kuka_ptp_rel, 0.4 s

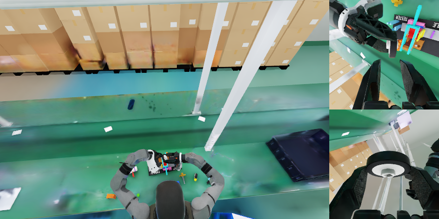R joints -63 -59 49 0 -86 -28 -36, 304 3 245, 15 97 -18, -86 22 47, 58. L joints -93 63 -49 3 -12 -31 -79, 289 40 298, 23 -56 -80, -14 79 -60, 27. Camera -47 25 1129, 66 -4 -75, -7 -100 -1

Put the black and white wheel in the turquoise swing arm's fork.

R: GRIP(16.8)
L: PTP_REL {A1 -2.55, A2 1.82, A3 -5.53, A4 1.64, A5 -1.13, A6 -3.77, A7 2.16}
L: GRIP(25.8)
